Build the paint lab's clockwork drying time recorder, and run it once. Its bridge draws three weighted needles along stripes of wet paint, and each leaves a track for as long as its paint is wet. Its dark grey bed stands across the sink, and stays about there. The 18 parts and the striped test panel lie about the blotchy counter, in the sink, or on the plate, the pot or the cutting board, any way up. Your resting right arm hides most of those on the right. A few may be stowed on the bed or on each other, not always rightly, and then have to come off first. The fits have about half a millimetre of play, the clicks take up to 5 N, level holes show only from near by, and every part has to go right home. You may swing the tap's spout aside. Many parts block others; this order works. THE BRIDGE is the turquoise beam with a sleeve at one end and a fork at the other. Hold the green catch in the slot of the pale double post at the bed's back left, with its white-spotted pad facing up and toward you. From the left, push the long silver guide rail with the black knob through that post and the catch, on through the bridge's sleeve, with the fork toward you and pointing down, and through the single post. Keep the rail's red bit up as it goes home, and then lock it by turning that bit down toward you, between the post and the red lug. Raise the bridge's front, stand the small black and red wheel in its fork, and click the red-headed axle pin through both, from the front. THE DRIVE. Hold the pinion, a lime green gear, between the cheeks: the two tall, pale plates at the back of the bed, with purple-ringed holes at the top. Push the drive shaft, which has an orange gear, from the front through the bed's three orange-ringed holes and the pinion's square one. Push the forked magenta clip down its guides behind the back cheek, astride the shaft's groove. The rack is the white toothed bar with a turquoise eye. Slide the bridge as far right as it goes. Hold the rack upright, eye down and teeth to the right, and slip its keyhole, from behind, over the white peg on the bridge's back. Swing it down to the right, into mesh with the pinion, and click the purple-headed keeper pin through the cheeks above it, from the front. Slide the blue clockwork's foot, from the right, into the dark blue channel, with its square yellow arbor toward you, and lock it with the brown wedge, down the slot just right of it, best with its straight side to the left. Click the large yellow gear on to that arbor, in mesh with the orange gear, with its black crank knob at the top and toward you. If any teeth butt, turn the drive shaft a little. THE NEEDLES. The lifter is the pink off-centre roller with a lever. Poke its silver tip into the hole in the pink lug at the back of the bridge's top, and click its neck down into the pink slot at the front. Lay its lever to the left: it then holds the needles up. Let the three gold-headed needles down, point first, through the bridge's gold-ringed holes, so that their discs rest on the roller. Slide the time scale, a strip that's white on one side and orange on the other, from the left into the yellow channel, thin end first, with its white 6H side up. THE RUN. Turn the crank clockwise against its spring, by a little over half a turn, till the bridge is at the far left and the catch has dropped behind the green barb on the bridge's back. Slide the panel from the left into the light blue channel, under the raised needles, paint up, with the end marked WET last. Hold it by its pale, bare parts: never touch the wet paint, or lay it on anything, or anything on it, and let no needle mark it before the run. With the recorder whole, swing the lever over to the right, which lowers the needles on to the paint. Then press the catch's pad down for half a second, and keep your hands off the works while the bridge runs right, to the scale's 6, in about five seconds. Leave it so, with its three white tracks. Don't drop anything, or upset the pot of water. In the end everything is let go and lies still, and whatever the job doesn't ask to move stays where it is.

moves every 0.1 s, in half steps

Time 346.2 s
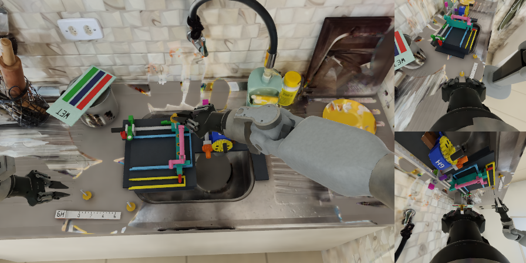C562 R481684361423550539455500411011e579586273 L406714318546587519537501407022e347615224

R494564501499496506490
R507532503
R504512501e493500505
Re492494501
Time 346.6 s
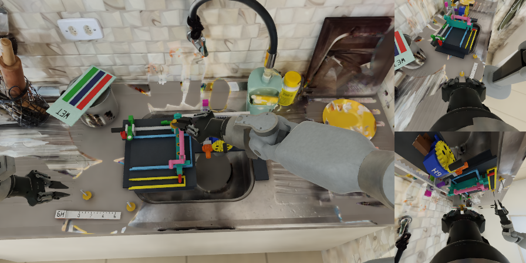C562 R481690362422549538455498410011e578591277 L406714318546587519537501407022e347615224

hold
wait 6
R502506502500500498490
R506512501499500496490
R506512499
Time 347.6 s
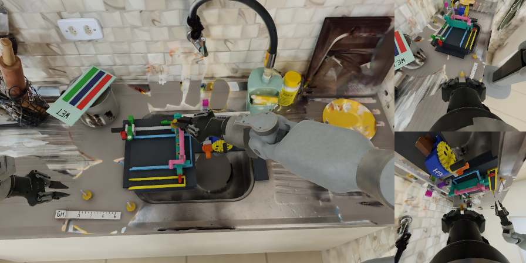C562 R481690362422550538456499410011e577590277 L406714318546587519537501407022e347615224

R506514499497502496490
R506516499497502494490
R506514499
R504508499
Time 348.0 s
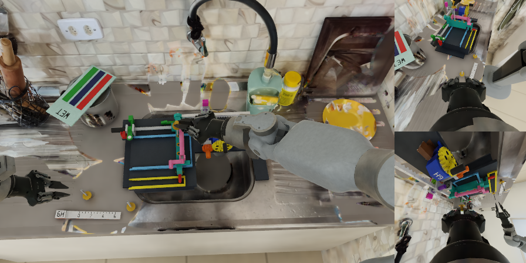C562 R482692362424552538455499411011e576590278 L406714318546587519537501407022e347615224

R502504500
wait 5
R500504500
R500506500
R500506500
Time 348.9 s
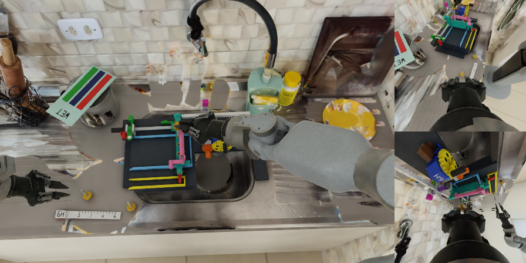C562 R483694362424553538455499411011e576590278 L406714318546587519537501407022e347615224

R500506500
R500508500
R500510500
R500512500
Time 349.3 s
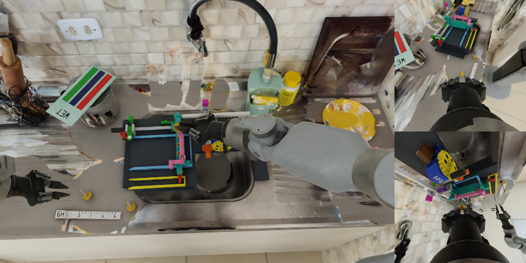C562 R483695362424553538455499411011e576591279 L406714318546587519537501407022e347615224

R500514500
R500510500
R500510500
R498512500
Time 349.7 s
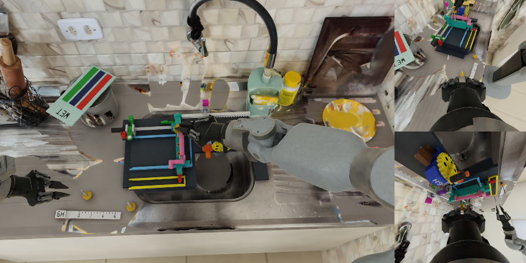C562 R483697362424553538455499411011e576592280 L406714318546587519537501407022e347615224

R500512500
R500512500
R500514500
R500512500
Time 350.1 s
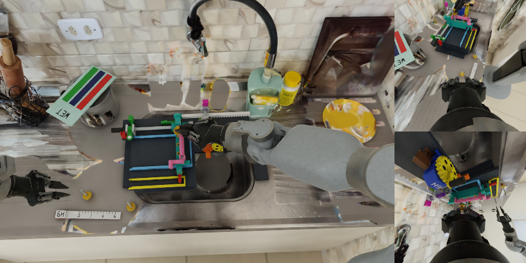C562 R483700362424553538455499411011e576594281 L406714318546587519537501407022e347615224

R500512500
R500512500
R500510500
hold
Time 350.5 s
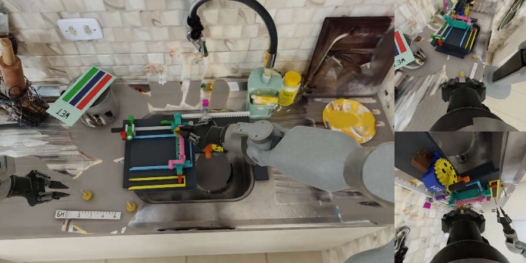C562 R483702362424553538455499411011e575594282 L406714318546587519537501407022e347615224

hold
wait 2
R500500500500500500518
R500500500500500500518
R500500500500500500514
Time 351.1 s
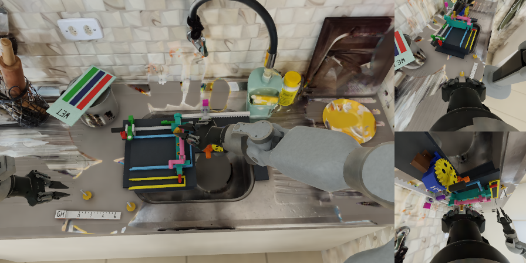C562 R483702362424553538455499411026e575595283 L406714318546587519537501407022e347615224

hold
hold
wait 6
R506494497 L507514503
R513490494 L515526505
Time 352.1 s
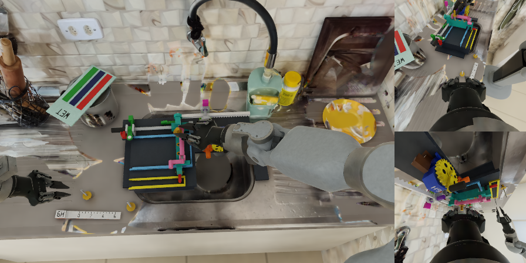C562 R483701362424553538455499411027e576594282 L406716318545587519538501407022e347615225

R524482488 L523536506502500498500
R530482485 L526538508e495524519
R526482487 L523536504e498520521
R517488491 L514522502
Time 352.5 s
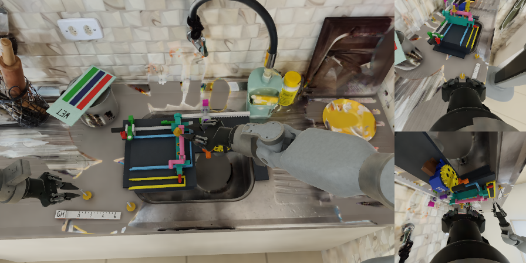C562 R488698359424553538455499411027e579592278 L410723320546586520538501407022e347618229

R511492494 L513516502
R509494492 L513516504
R509494494 L511518502
R507494495 L509514503
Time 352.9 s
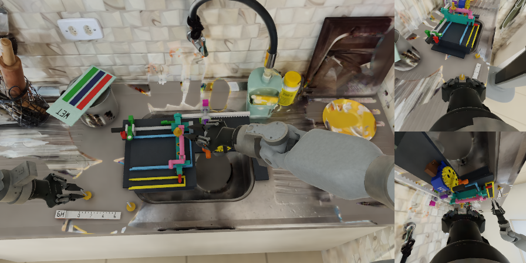C562 R490697359424553538455499411027e580591276 L412726320546586520537501407022e347618232

R505494495 L507510503
R503496495 L507508503
L507510503
L507510503
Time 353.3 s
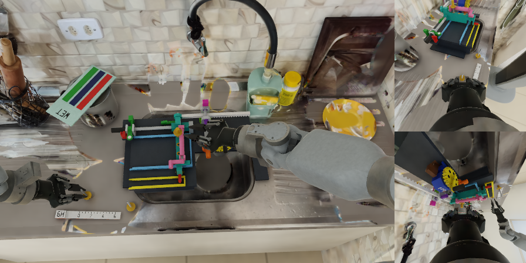C562 R490697358424553538455499411027e581591276 L414728320546586520537501407022e348618234

L505508503
L503504504
hold
hold
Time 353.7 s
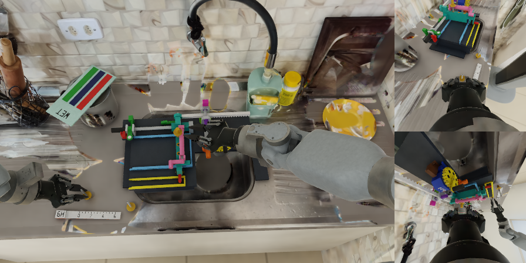C562 R490697358424553538455499411027e581591276 L414729320546586520537501407022e348618235

hold
L500498502500498500478
L500498502500500500478
L500500500500500500488
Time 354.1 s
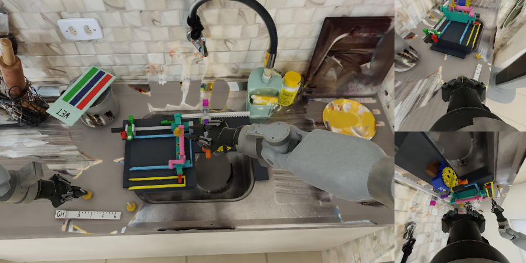C562 R490697358424553538455499411027e581591275 L414729321546586520538501407005e348618235

hold
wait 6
R500498498496502503495 L500484500
R502496498491502508495 L500468500
R501490494483506517500 L517442507505500491496
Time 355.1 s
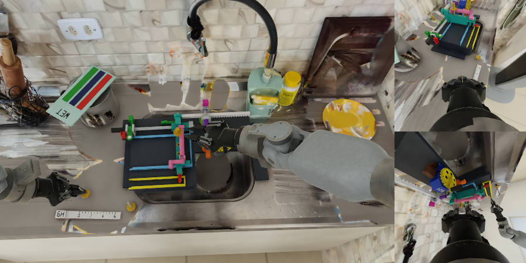C562 R490696357422551536454493412024e583592275 L414724321547586521538501408005e348618233

R505488493474510523500 L534428510505498485496
R506484487463512531500 L569424524513492469496
R508478486456514538500 L600428537519490456496
R510478486452516541500 L612432537520490450496
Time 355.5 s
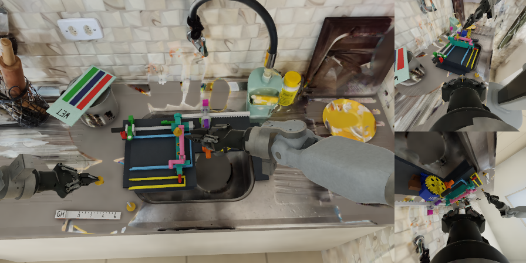C562 R491692353414542530452457423023e592599273 L430709327565569532544500410005e345625228

R510478486452518541500 L612432539520492450496
R507476484452518541500 L612434537520492450496
R507476483450516541500 L610436536520490452496e508506543
R506478479450514541500 L611436533520490452496e513498565
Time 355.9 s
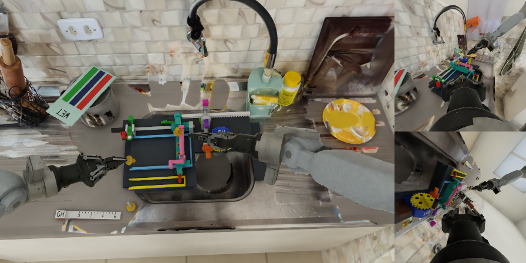C562 R493687349408526529463421451023e600606270 L453695337581535547551497414005e346628235

R509480480450516541500 L613436533520492450496
R507484481450516541500 L613438533518492452496
R506488479451516543500 L611440533518492452496
R506494479451516543500 L589454523514494463496
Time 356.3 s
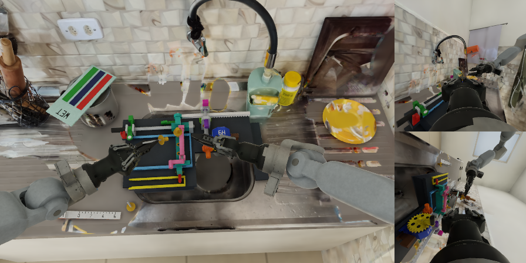C562 R494683346406508534487402487023e606614267 L475681344584499555554491417005e353628255

R506500479450514541500 L560472518508496474496e522552557
R505504481452514541500e512530498 L527484514504498487496e500552514
R505508483452516541500 L505494507
R503514481457512532500 L497496507
